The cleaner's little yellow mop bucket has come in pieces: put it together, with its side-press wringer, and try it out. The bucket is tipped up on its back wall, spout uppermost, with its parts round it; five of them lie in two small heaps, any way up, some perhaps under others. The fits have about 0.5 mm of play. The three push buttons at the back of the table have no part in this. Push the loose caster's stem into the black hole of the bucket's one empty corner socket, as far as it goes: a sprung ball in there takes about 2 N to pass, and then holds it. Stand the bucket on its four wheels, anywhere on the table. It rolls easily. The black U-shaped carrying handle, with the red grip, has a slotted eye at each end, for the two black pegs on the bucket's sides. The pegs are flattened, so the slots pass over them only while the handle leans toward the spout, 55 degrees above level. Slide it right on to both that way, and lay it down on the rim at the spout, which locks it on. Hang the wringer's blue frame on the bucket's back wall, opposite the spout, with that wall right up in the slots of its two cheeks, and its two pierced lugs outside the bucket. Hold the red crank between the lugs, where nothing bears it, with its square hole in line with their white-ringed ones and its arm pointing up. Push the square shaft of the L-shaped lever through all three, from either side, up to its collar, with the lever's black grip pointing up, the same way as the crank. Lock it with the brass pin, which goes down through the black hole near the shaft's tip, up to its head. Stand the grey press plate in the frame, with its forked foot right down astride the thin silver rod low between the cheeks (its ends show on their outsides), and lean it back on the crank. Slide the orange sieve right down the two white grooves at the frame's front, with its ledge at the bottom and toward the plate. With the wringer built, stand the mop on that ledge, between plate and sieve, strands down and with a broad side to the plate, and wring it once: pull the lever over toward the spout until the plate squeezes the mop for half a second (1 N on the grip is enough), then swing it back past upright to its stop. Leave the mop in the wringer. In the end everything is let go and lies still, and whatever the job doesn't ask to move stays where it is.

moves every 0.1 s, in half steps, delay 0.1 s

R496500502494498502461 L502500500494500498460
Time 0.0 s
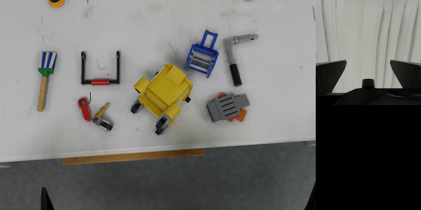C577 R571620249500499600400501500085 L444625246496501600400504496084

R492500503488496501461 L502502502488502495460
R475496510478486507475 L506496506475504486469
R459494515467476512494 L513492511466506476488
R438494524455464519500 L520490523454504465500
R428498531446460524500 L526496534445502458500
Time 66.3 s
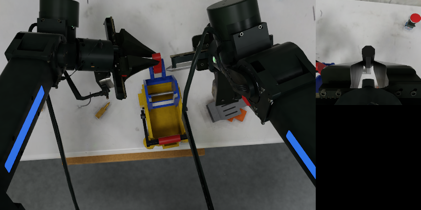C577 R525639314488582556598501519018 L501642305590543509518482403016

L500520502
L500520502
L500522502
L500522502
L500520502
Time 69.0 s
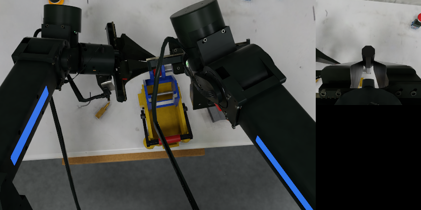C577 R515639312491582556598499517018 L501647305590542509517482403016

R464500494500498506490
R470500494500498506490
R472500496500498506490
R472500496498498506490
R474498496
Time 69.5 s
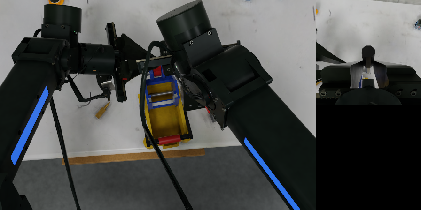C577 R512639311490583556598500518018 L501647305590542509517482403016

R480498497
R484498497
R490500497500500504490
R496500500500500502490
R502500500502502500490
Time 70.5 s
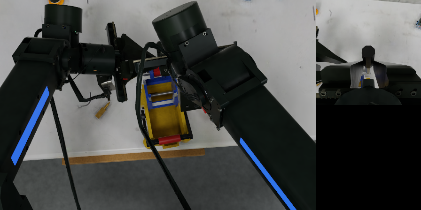C577 R511639311491583556599500517018 L501647306590543509518482403016

hold
R506498502
R514498503
R510498503
R510500503
R498500500498498500490
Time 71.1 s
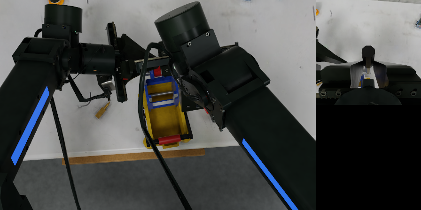C577 R511639311490582556599501517018 L501647305590542509517482403016

R492498497498496502490
R484498497498496504490
R478498497500496506490
R480498497500496506490
R480498497500496506490
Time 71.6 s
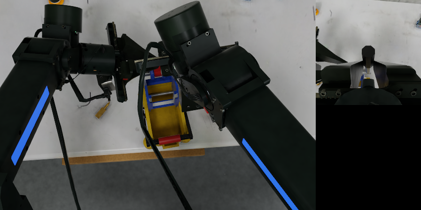C577 R511639311490583556599501517018 L501647305590542508517482403016

R478498497498496506490
R478498497498496506490
R480498497498496506490
R488500499500498504490
R494500500500500502490
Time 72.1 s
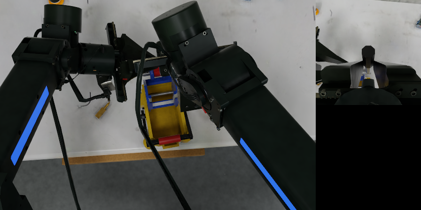C577 R511639311490583555599500517018 L501647305590542508517482403016

R502500502500500498490
R504500502
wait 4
R502500502500500498515 L500500500500502500515
R502500502500500498515 L500500500500502500515
R502502500500500498512 L500500498500502498512
R506510496 L502492496
R506510496 L504492496
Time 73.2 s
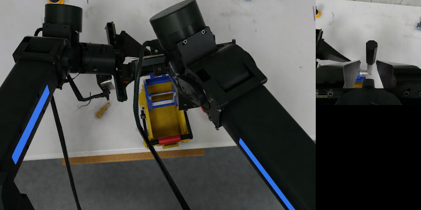C577 R510638311490582556598500517031 L500648306589544509518483403029

R504508498 L502492496
R504506498 L502494498
R504504498
R502504498
hold
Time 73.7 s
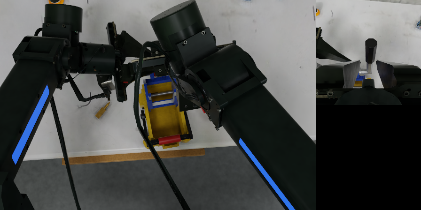C577 R510639311490583556598500517032 L501647305590542508517483403029

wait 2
R503496488 L488496499
R505492478500502500500 L478490499
R520486473499518512500 L466490496516504507500
R536484474499536522500 L462492491531510514500
R553490480496554534500 L465498490551518523500
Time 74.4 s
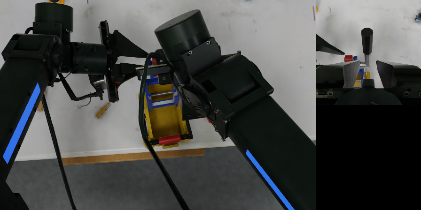C577 R514639305492584554600505508032 L495646305589544509515491402029

R563494482493566540500 L469506488562524530500
R563498484493570544500 L473512488568528535500
R559500482493570544500 L473514490568530535500
R555500480493570544500 L472514492568532535500
R555500480495572544500 L472516492568534537500
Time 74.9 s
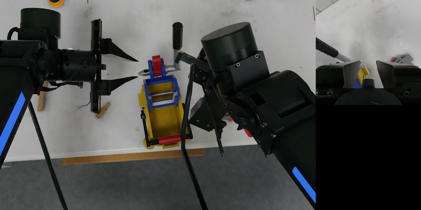C577 R529640301496585552588528461032 L490648302582556514493534406029

R553502480495572544500 L472518492566536538500
R552502477495572544500 L470520494565538540500
R550504475497572544500 L468526494563540540500
R548504475497574544500 L466528496563540540500
R546504475497574544500 L466530496561542542500
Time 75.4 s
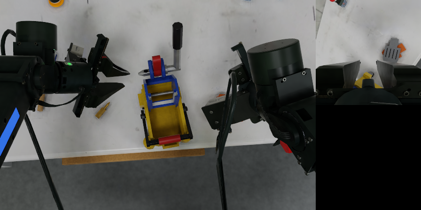C577 R544643294499587549541545420032 L483654298570568521455565438029

R544506473497574544500 L466530496561544544500
R542506471499572542500 L464532494557546544500
R542506471499572542500 L462536493555546546500
R540506471499574542500 L462540491553548548500
R538508470499574540500 L462540491553548548500
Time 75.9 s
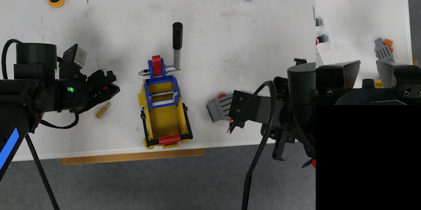C577 R556646285501589545477544413032 L476664295556578528422561487029

R534510468501574540500 L460538491551550548500
R534508466501574540500 L460538491547552549500
R532508466501576540500 L461538489545552549500
R532510466501576538500 L461538485543554551500
R530512466501574538500 L465534490537548545500
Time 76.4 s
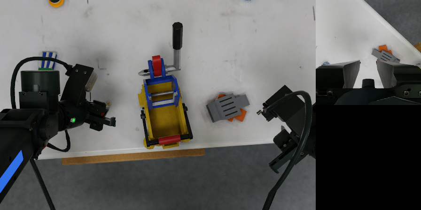C577 R566651275501591541422527443032 L467676289540585535411527537029

R528510466503574538500 L470530494531542540500
R522508471504566532500 L482524503522526526500
R517506479504558528500 L491520507513514515500
R511500491505540520500 L497510510508506507500
R508496499505528514500 L500502506504502504500
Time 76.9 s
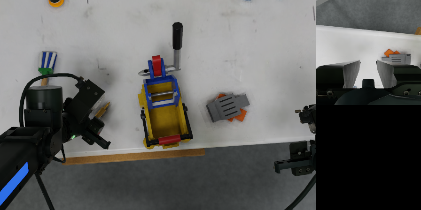C577 R572655265501592539401505489032 L463683287531586539420502560029

R502492504506514506500 L500498504
R499492508506506502500 L500498504
R499492508506502500500 L500496504
R499492508506502500500 L500496504
R499490508
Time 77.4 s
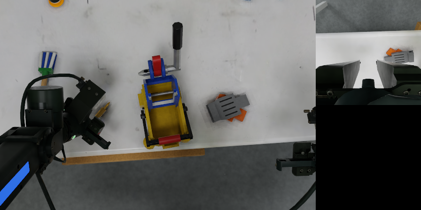C577 R573656264500592539400501498032 L463683288531587540420500560029

R499490510
R501494508
R502496504
R500496502
hold
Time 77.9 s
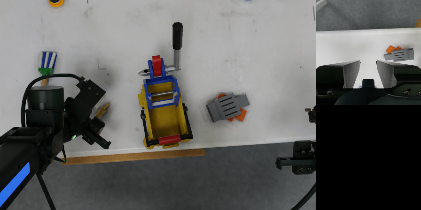C577 R573655265500591541400501498032 L463683288530586540420500560029

hold
hold
L502510502
L502518504
L502522502
L502518500
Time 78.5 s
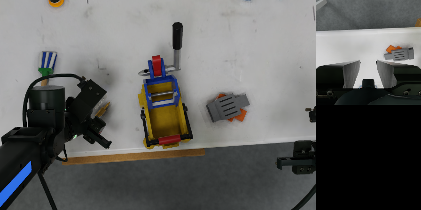C577 R573655265500591541400501499032 L463684288530586541420499561029

L502516502
L502518502
L502520500
L502518502
L502512502
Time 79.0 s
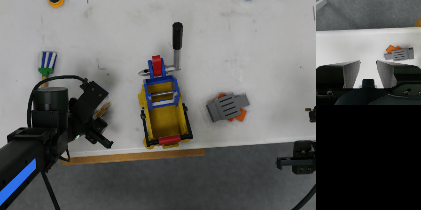C577 R573655265500591541400501499032 L463687289530586541421499561029

L500508500
L500504500
L500504500
L500504500
L500504500
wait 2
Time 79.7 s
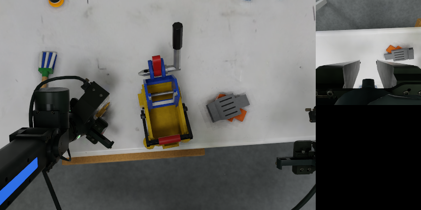C577 R573655265500591541400501499032 L463689289530586541421499561029

hold
L500502500502500500470
L500502500502500500470
L500502498500500500485
L500502498500500500489
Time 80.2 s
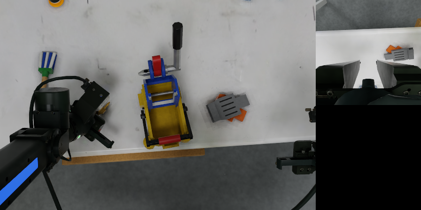C577 R573655265500591541400501499032 L464689289530586541421499561012

L500502498500500500489
L500500498500500500489
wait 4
L500486498
L500470500498498498490
L503462508496494494490
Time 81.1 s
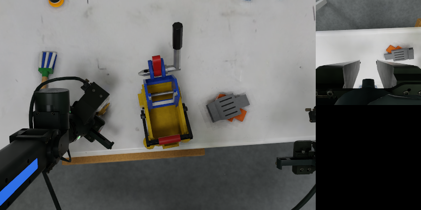C577 R573655265500591541400501499032 L463688288530586540421499561011

L507460517497490490490
L507474513499492492490
L506484506500498494490
L504490506
L503488508
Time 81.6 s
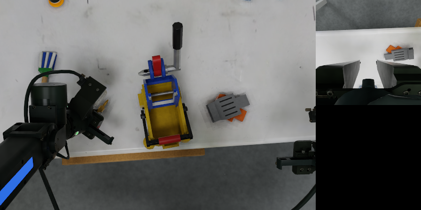C577 R573655265500591541400501499032 L464684289531587539418504557012

L503488510
L503488510
L502492506
L500494504
L500496504
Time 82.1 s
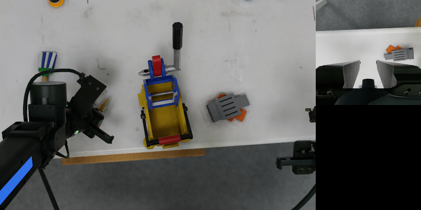C577 R573655265500591541400501499032 L464683290532586540418504557012

hold
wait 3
L502496504496494496490
L506494506495490492490
L513486515485478481490
L519482519476470472490
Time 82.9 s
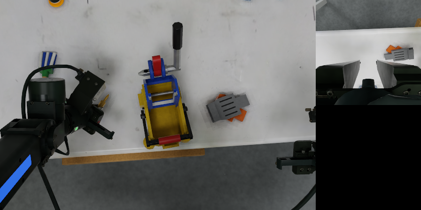C577 R573655265500591541400501499032 L465681292533585541416508553012

L528472526466458464490
L532466524457450457490
L535460522451446455490
L537458519447446454490
L535458512445448458490
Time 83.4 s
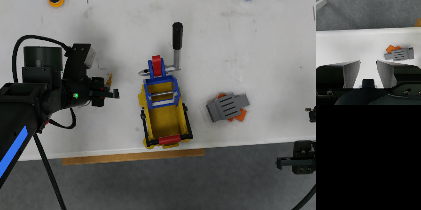C577 R573655265500591541400501499032 L472670301546582534411544514012

L536458508443448458490
L534462506441448460490
L534464504438450462490
L532466502436452466490
L532470502436452466490
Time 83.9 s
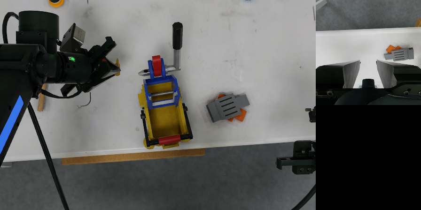C577 R573655265500591541400501499032 L479658306561576523436564458011

L532474500434454467490
L530476498432454469490
L528480496430456471490
L528484498428458471490
L526490498426458473490
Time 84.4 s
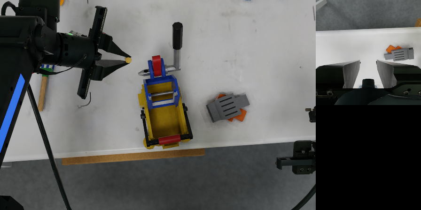C577 R573655265500591541400501499032 L486648308573567513475545414011

L526492496424460473490
L526490494424462475490
L527490492421464477490
L523494492429470481490
L519500491437476484490
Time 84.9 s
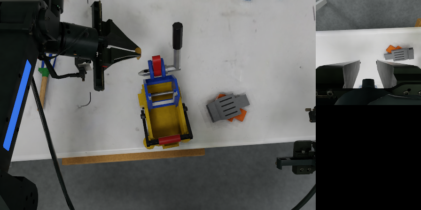C577 R573655265500591541400501499032 L492643309584555504508495400012

L513512489453484489490
L509520485464492494490
L505518486478496499490
L505516488486498501490
L505512492492500501490
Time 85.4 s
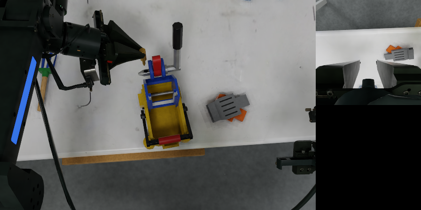C577 R573655265500591541400501499032 L494643308587549500517470406012

L502508494
L502506494
L502510494494500502490
L502510494
L500508496
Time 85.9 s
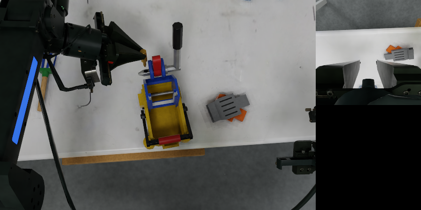C577 R573655265500591541400501499032 L494643308587549499517469406012

L500506498
L498504500
hold
hold
hold
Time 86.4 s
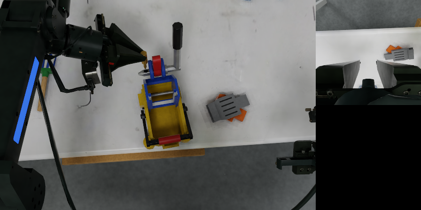C577 R573655265500591541400501499032 L495644308587549498517467407012

hold
L500504498500502500490
L500506496
L500510494
L502514494
L502504498
L500500500
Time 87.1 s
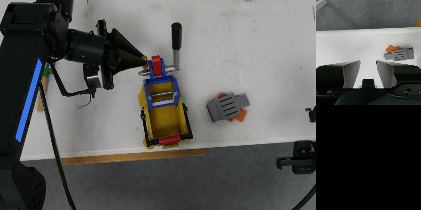C577 R573655265500591541400501499032 L495647306587549497516465408012

L500502498
L500502498
L500502498
L500504498
L500502498
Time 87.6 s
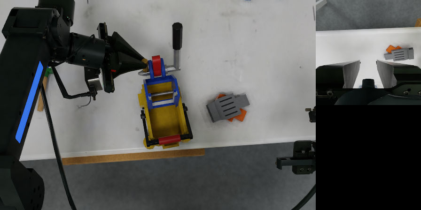C577 R573655265500591541400501499032 L495649306587549497516465408012

L500504498
L500506498
L500506498
L500504498
L500504498
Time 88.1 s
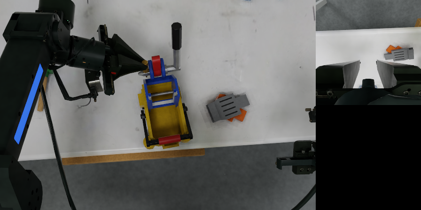C577 R573655265500591541400501499032 L495650305588548498516466407012

L500506498
L500504498
L500504498
L500504498
L500504498
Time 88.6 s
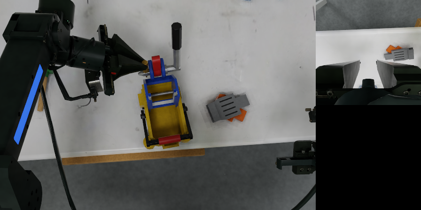C577 R573655265500591541400501499032 L495650305587548498516467407012

L500504498
R498500506498504504500 L500504498498502500515
R493502512495508510500 L500504498498500500515
R486506527487520519500 L500502498498500498512
R477510539480530529500 L500492504
R469518550473544538500 L489482507
R462524556467552542500 L480478505
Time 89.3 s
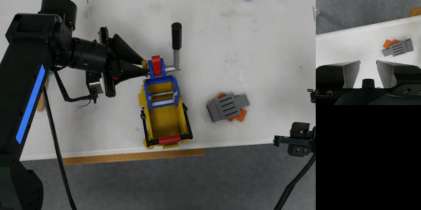C577 R570655273493594534402488513032 L495651305586550497516467407026

R460534555461558541500 L466480496516506505500
R460540551457558541500 L459484487531514514500
R461548543455560537500 L457484479548524525500
R463552540454560535500 L458486475560530530500
R466558536450560531500 L458494473564536534500
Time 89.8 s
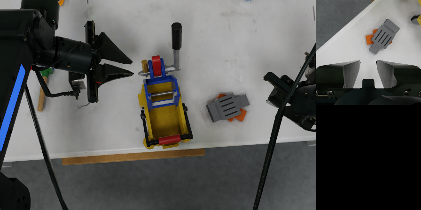C577 R561664288474596513425471559032 L487648302581559499509487401026

R464564530446560528500 L458498475564538536500
R469566518450554523500 L456500471562540538500
R473564508455546517500 L454500471562540538500
R484552499471528510500 L452500469559542540500
R491542491482514505500 L450502471557544542500
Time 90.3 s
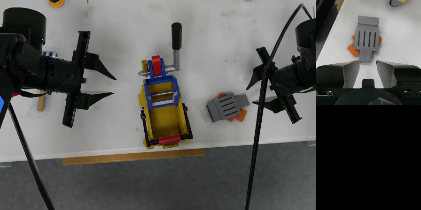C577 R554678296458591496460485590032 L477648292562578508475529408026

R495524492492506501500 L448502466555546546500
R496514494494502502500 L446504464553546546500
R499508492 L446504464549548547500
R501508490 L444504464547548549500
R501510488 L443506460545550553500
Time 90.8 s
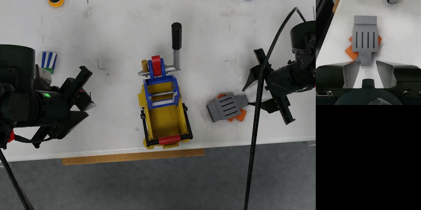C577 R553681297456590495464488593032 L464651279536591522430542443026

R501510488 L441506458542550555500
R501508490 L441508456538550557500
R500504494 L441508456534550558500
L446504462529544552500
L454502471523538546500
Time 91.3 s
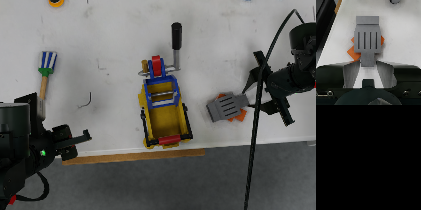C577 R553682296456590493464490593032 L451655266508593536403515483026

L469498486518528531500
L478496495514518523500
L490492505511510511500
L495490510508504505500
L499490510506502500500
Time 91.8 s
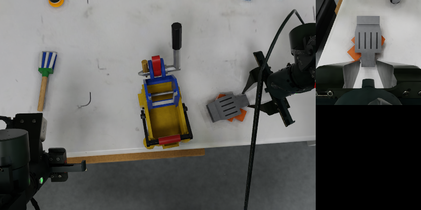C577 R553682295456590493464490593032 L446656262499591541400500497026

L499490510506500500500
L499490510506500500500
L499490510506500500500
L499492508
L500494506
L498496504
